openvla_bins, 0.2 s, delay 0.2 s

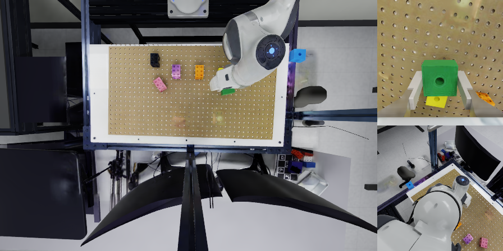R 189 -186 616, 1 -6 100, -98 19 2, 61. Camera 694, -1 6 -100

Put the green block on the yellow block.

128 120 135 128 128 135 177
